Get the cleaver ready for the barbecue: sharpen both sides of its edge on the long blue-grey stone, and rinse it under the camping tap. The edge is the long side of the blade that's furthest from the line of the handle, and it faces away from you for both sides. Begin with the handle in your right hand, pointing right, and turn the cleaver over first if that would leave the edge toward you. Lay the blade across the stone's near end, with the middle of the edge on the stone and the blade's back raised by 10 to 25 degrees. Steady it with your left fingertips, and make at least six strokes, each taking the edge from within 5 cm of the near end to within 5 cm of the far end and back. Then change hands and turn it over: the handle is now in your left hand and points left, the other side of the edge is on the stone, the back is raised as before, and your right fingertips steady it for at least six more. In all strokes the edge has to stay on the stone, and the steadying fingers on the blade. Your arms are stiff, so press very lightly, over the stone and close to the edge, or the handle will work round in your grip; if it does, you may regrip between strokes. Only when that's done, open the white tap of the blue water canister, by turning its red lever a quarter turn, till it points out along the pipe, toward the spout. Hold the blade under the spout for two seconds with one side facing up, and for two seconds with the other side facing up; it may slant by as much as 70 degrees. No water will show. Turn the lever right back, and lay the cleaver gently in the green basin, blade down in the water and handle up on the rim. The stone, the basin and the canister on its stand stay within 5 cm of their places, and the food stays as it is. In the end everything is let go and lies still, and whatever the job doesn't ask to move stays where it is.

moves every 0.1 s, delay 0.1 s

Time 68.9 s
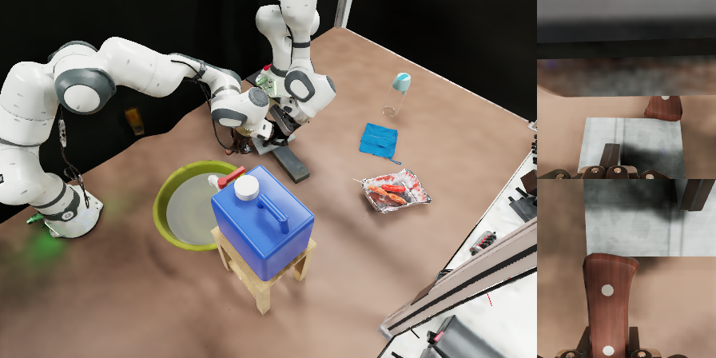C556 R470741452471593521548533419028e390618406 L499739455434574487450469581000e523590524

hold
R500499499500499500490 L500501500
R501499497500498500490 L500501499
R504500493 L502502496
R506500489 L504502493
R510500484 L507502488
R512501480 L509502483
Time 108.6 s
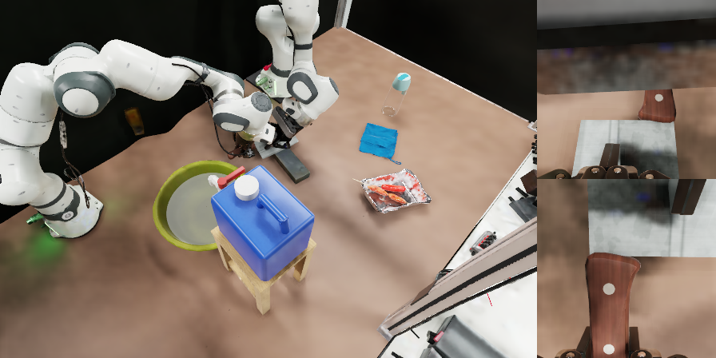C556 R473740445472593522549534420028e391618403 L501738449434574486450471581000e524591522

R518502477500497501490 L518506478503500500500
R518502478500497502490 L518506477503499500500
R519503479499497502490 L518506478504499500500
R519504480499496502490 L518506478504500501500
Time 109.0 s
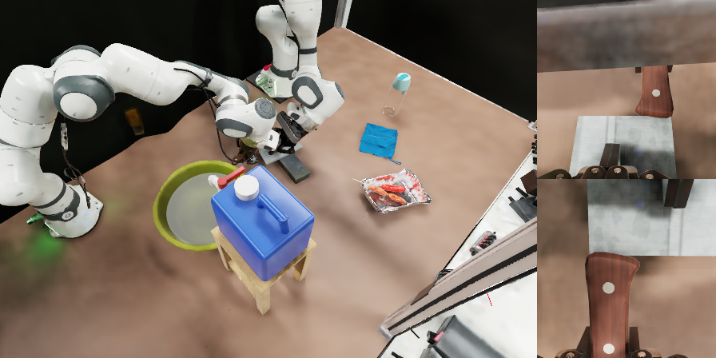C556 R477740438473594523549534420028e392619400 L505738442434574485450472582000e524592518

R520505480499496502490 L518506478504500501500
R520506480500496502490 L519507478504500501500
R520506479500497502490 L519507478503500501500
R520506478500497502490 L518507478503500501500
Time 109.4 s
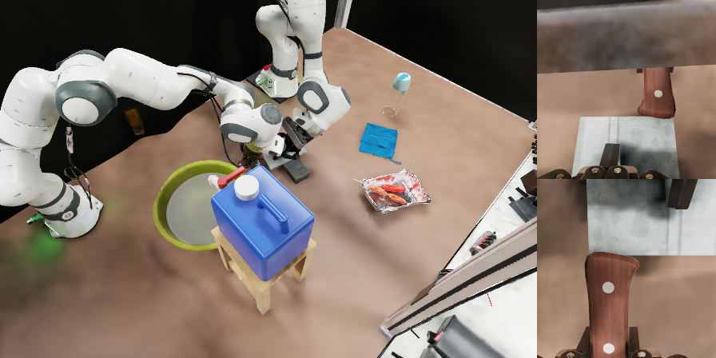C556 R481739431473594522549533420028e394620398 L509737436434574485450471582000e525595514

R520506478500497502490 L518506478504500500500
R519505479500496502490 L518506479504500500500
R518505481500496502490 L517506479504500500500
R515505485499496502490 L515506483504500501500
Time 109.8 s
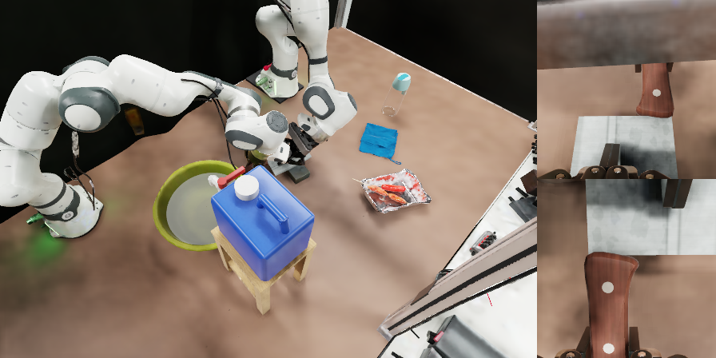C556 R486739424473594523549534420028e397623396 L514738429434574485450472582000e526597510

R513505490499496502490 L513507487504500501500
R508505497499496502490 L510508493504500501500
R505505502499496502490 L507508498503500501500
R502504506500496502490 L503507503503500501500
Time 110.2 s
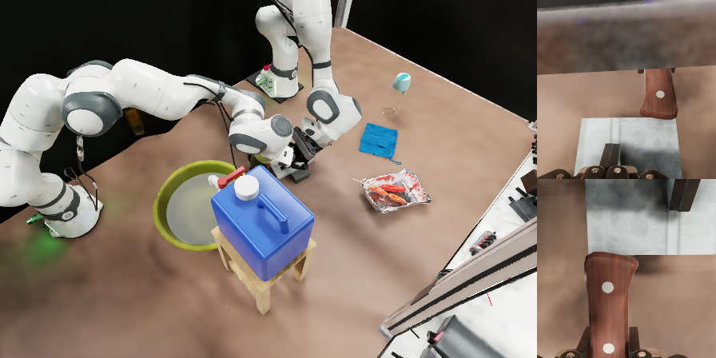C556 R488739421473594523549533420028e398624394 L516738425434574486450471582000e527599507

R500503509500496502490 L502507506503499500500
R497503513500496502490 L499506510503499500500
R495502517500496502490 L498506513503499500500
R492502521500496502490 L495506517503499500500
R490501523500497502490 L492505520503499500500
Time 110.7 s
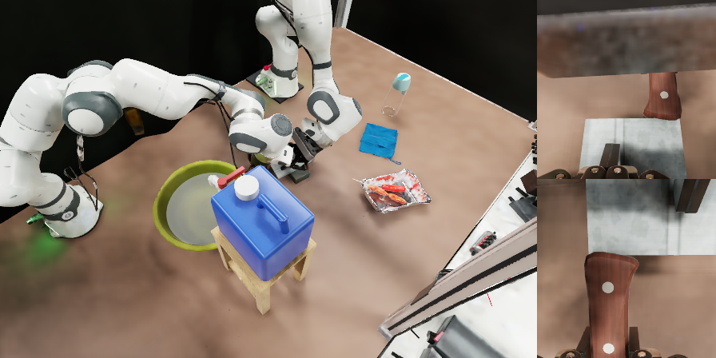C556 R488739422473594522550533420028e398625395 L516738425434574486450471582000e527600507

R487501525500498502490 L489504524
R486500526 L487502527
R485499527 L486502528
R484498527 L485501528
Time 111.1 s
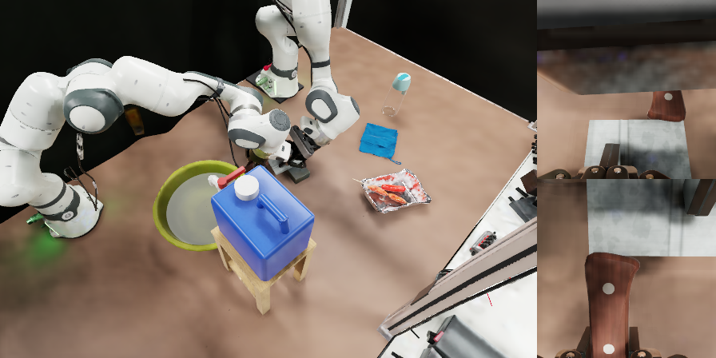C556 R485740427472593521551533420028e397624397 L514739429433573488451469581000e527599508

R484497527 L485501528
R483496528 L486501528
R483496528 L486501528
R483496528 L487501528
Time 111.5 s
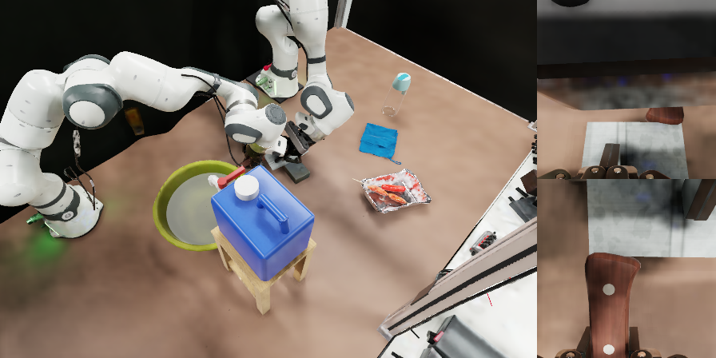C556 R482741432471594520551533421028e396623400 L510739435433573488450468581000e526596511

R483496528 L487501528
R483496527 L487501528
R484496527 L487501528
R484496528 L487501528
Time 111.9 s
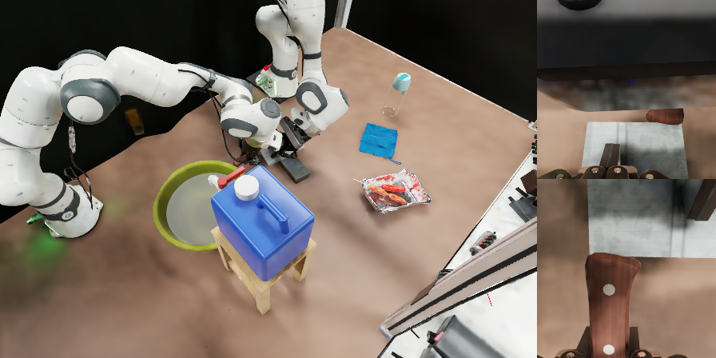C556 R478741438471594520551533421028e394621402 L506739440433573488450468581000e525594515

R484495528 L487501529
R484495528 L488501528
R487495523 L491501523
R489496521 L492501521
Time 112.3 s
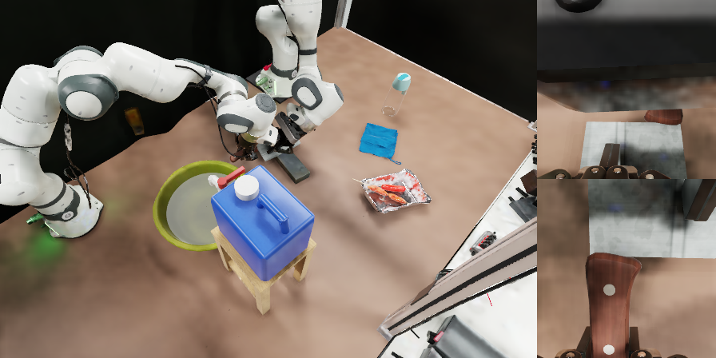C556 R475741443471594519551532421028e392620403 L503739446433573488450468581000e524593518

R490496519 L493501519
R491497518 L494501518
R491497517 L494501517
R491497517 L494500516
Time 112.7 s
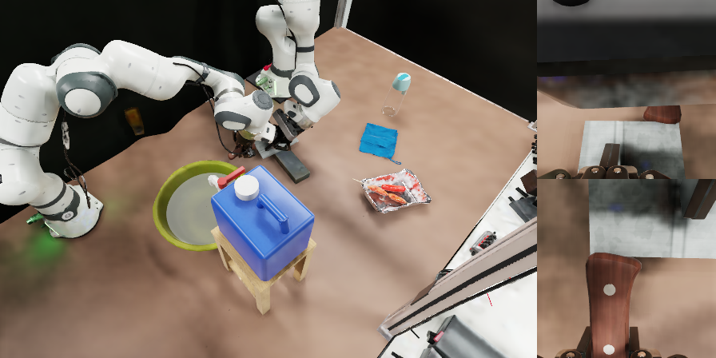C556 R473741446471594520551532421028e391619404 L501739449433573488450468581000e524591520

R491498517 L494500516
R491498517 L494500516
R492498516 L496500514
R494497513 L497500511
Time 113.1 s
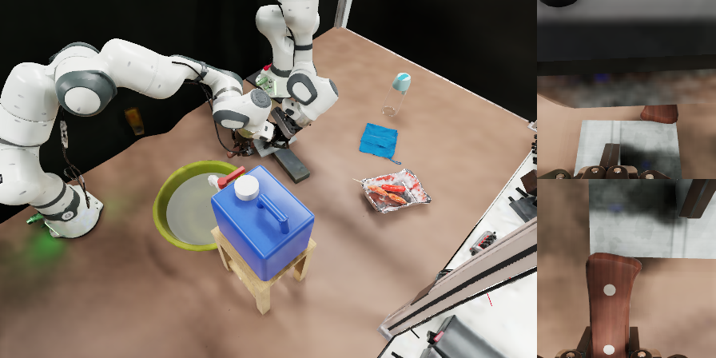C556 R471741448471594520551532421028e391619405 L499739452433573488450468581000e524591522

R495497511 L499500509
R496497510 L500500507
R496497510 L500500506
R496497510 L500500506
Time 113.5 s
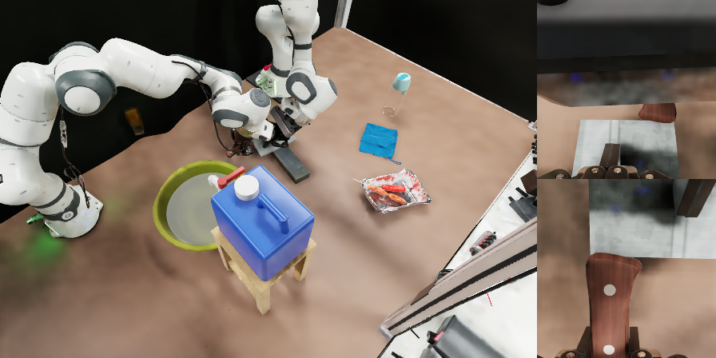C556 R471741449471594520551533421028e390619405 L499739453433573488450468581000e524590522

R496497509 L500500506
R497498507 L500500504
R498498504 L501500502
R499499502
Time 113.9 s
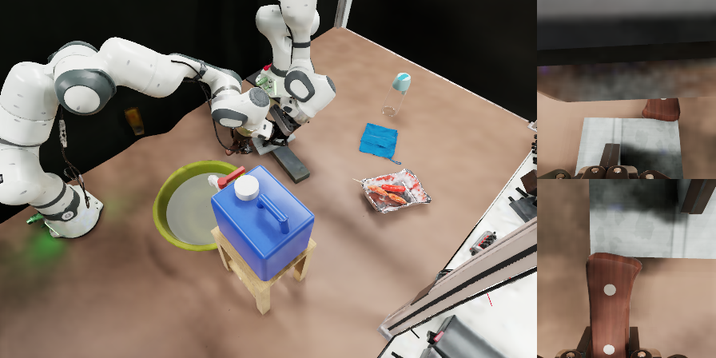C556 R470741451471593521551534421028e390618406 L498739455434574487449469580000e523590524

hold
L500500498
L500500498
L500500498
L500500498
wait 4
R502501497 L501500497
R503501496 L501501497
R505501492 L503502494
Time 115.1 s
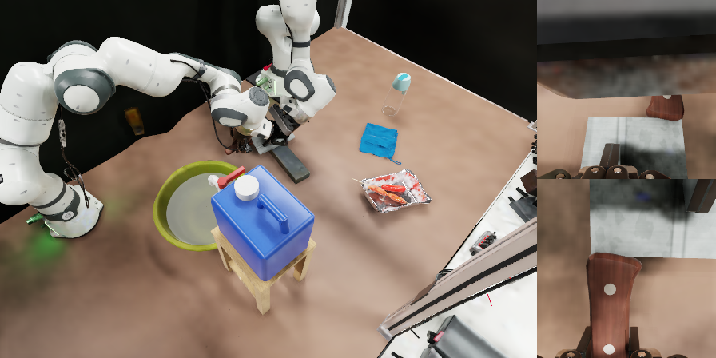C556 R470740452471593522551534421028e390618406 L499738455434574487449469580000e523589524

R508502488 L505503493
R512502482 L508503488
R515502478 L510504485
R518502474 L512505482
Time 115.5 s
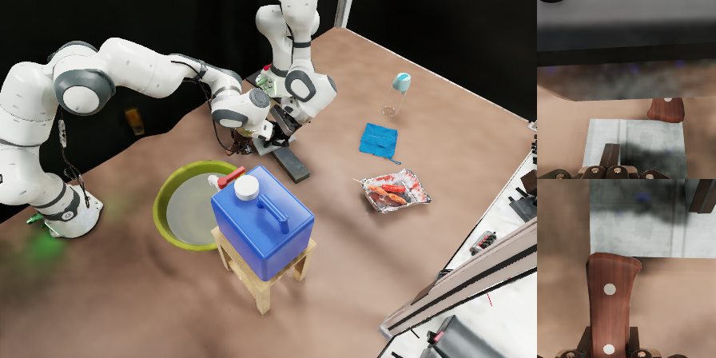C556 R471740450471593522550534420028e390618405 L500738452435574485448470580000e524590524

R520503471 L514506480
R520503471499497500490 L516506480503502501500
R521503472499496501490 L517506479503502501500
R520503474499496501490 L517506479504502501500
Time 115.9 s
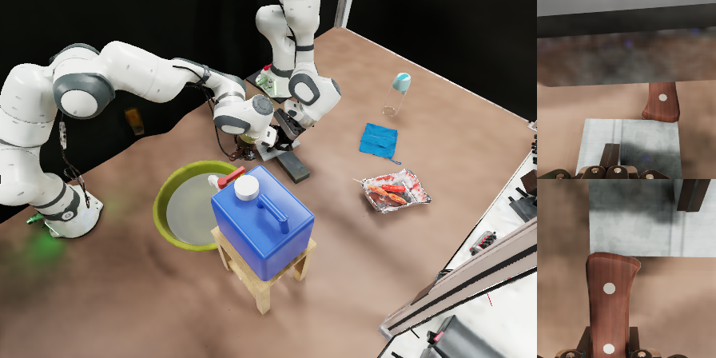C556 R475740442473593523549534420028e391618402 L503737446435574484448472581000e524591521

R521504474499496502490 L517507479504501501500
R521506474498496502490 L516507480505501501500
R522507473498496502490 L516507480505501501500
R522508472498496502490 L517507480505501501500
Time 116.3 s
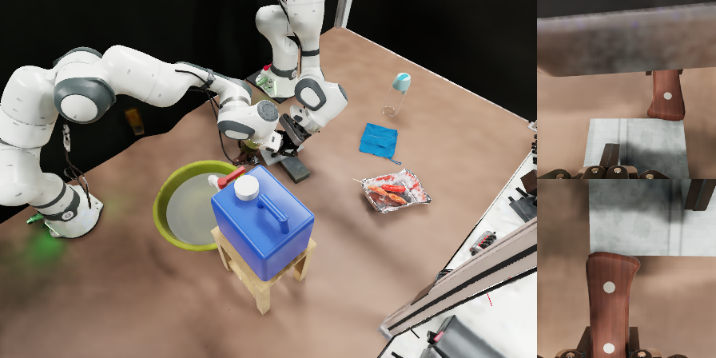C556 R479739436473593524549535420028e393619399 L508737439435574484449472581000e525593516

R522508471497496502490 L517507480504501501500
R522508470497496502490 L517507480504501501500
R521508470497496501490 L517507480505501501500
R521508471497496501490 L517507481505501500500
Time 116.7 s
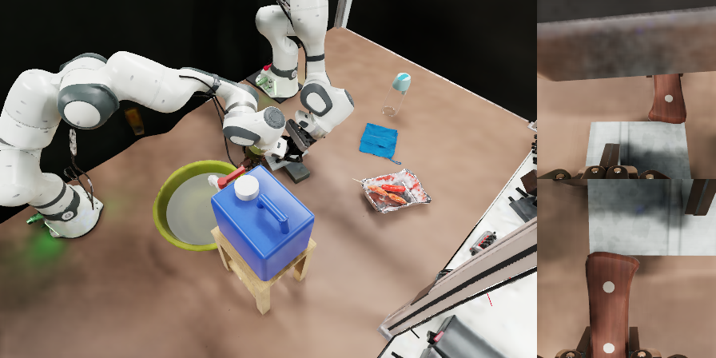C556 R483739430473593525549536420028e396622397 L512737432434573484449472581000e527596512

R520508471497496502490 L517507481505501500500
R516507476497496502490 L514508485505501500500
R514507480497496502490 L512508489505501500500
R509507487497496502490 L508508496505501501500
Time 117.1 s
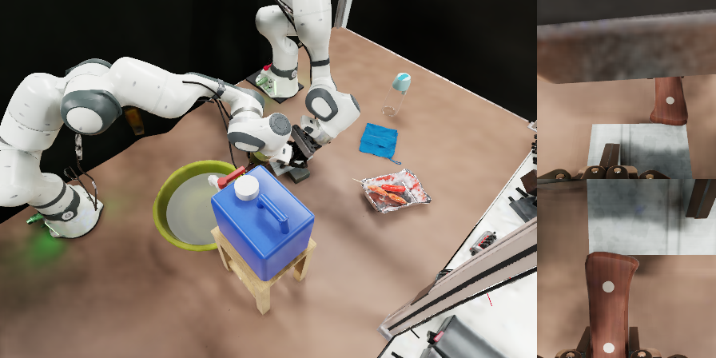C556 R487739424473593525549536420028e398624395 L516737425434574484449473581000e527598509

R505507492497496502490 L505508501505501501500
R502506497497496502490 L503508506505501501500
R500505499497496502490 L501507509505501500500
R498505503497496502490 L499506511504501500500
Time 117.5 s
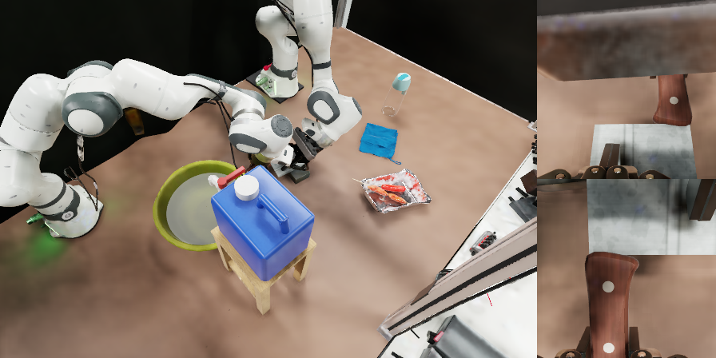C556 R488739423473593525549536420028e398625395 L516738424434574484449472581000e528600507

R495504507497496502490 L497505514504501500500
R492504511497496502490 L494504519504501500500
R490504513497496502490 L492503522504501500500
R488503515497497502490 L489502525504501500500
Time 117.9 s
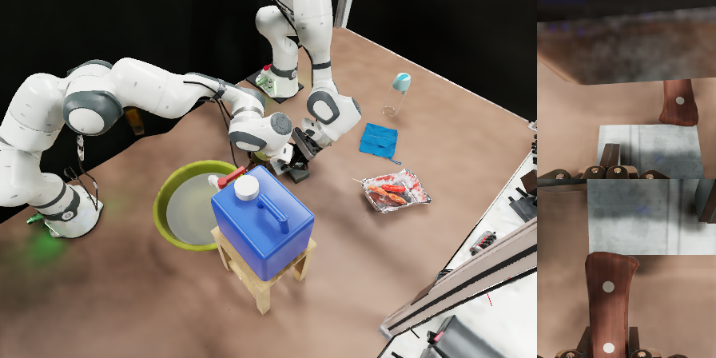C556 R487739425473593525550536421028e398625396 L516739425434573485449471581000e528600507

R486503516497498502490 L487500528503501500500
R485502517497498501490 L485499529
R484501517497499501490 L485499530
R484501517 L485499529
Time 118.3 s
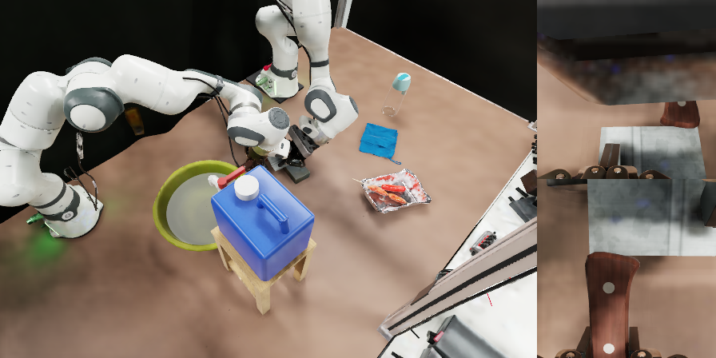C556 R484740431471593524551536422028e397624398 L513739430433573487450469581000e527598509

R484500517 L485499529
R484500517 L486499529
R484500517 L486499529
R484499518 L486499529
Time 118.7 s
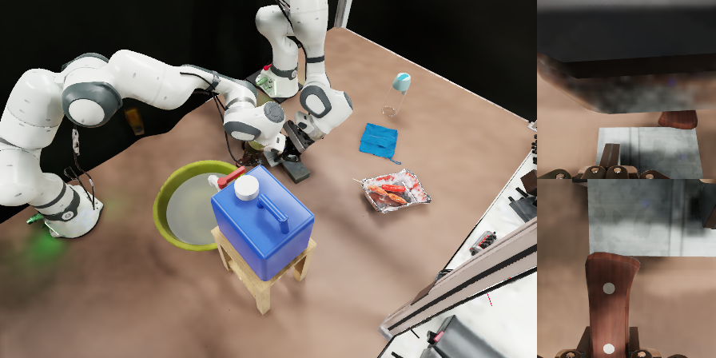C556 R481740436471593523551535421028e395623400 L509739436433573487450468581000e526596512

R484499518 L486499529
R484499518 L486499529
R484499518 L486499529
R485499518 L486499529
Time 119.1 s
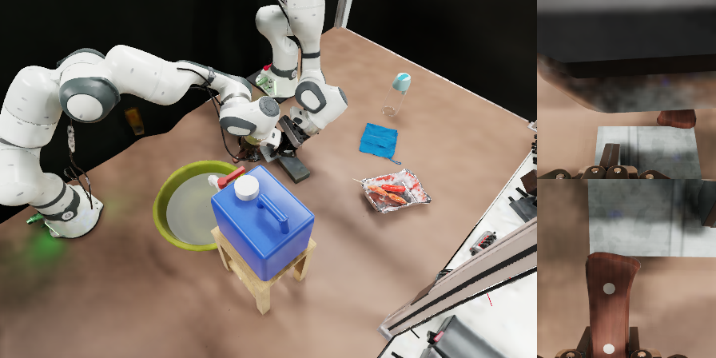C556 R477740442471593522551535421028e393621402 L505739442433573487450468581000e525594515

R485499518 L487499528
R489499513 L490499523
R490499512 L491499521
R492499510 L492499518
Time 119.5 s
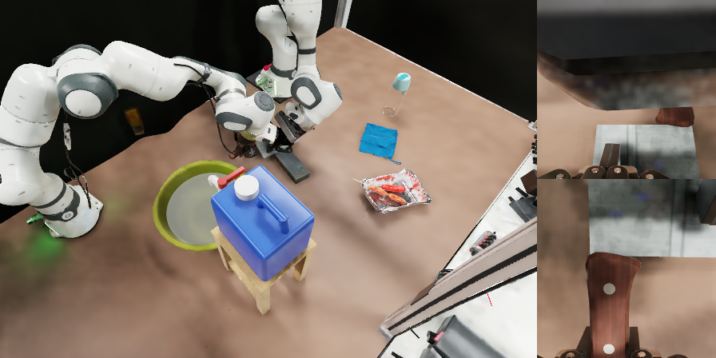C556 R473740447471593522551534421028e392620404 L502739447433573487450468580000e525592518

R492500509 L493499517
R493500509 L493499516
R493501509 L493499516
R493501509 L493498516
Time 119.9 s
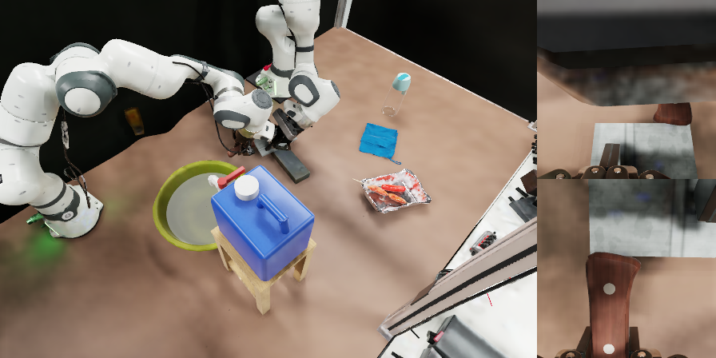C556 R472740449471593522551534421028e391619405 L501739450433573487450468580000e524591520

R493501509 L493498516
R494501507 L494498514
R495500505 L496498511
R496500504 L497498509
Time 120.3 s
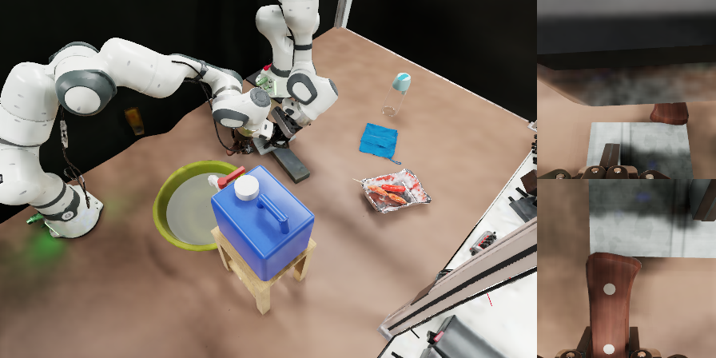C556 R471740451471593521551534421028e390619405 L499739453433573487450468580000e524591522

R497500503 L498498507
R497500502 L498499506
R497500502 L498499506
R497500502 L498499505
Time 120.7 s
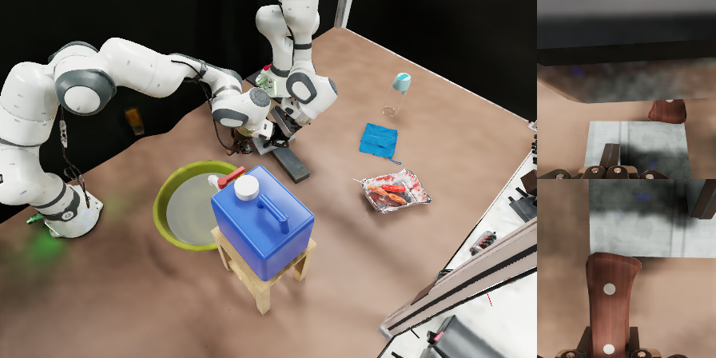C556 R470740451471593522551534421028e390618405 L499739453433573487450468580000e524590522

R498500502 L499499504
L500499503
hold
hold
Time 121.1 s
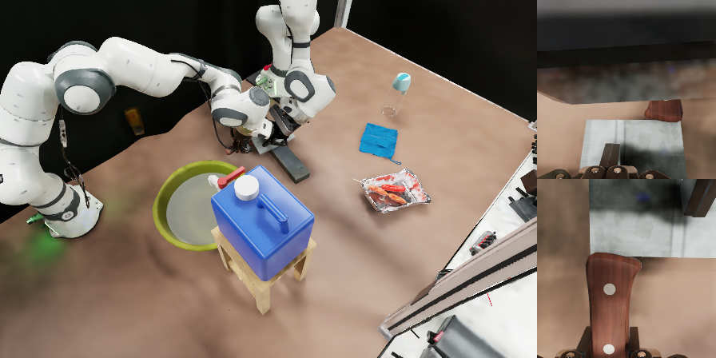C556 R470740452471593521551534421028e390618406 L498739455434574487450469581000e524590524

L502500499
hold
hold
hold
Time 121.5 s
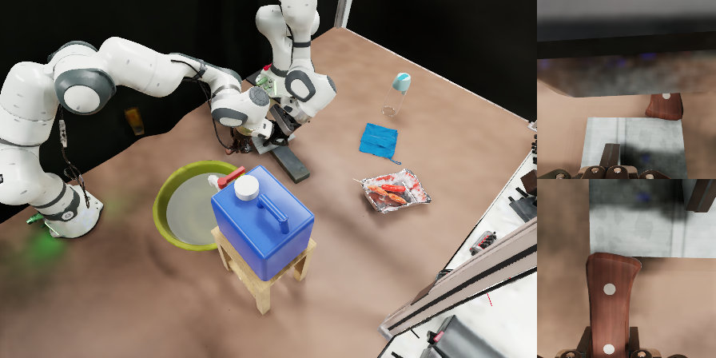C556 R470740452471593521551534421028e390618406 L499738455434574487450469581000e524590524

hold
R501500498 L499501498
R502501497 L500502497
R504501493 L502502494
R507501489 L504503491
R511502482 L507503486
R514502476 L510503482
R518502471 L513504478
R520502469 L515506476
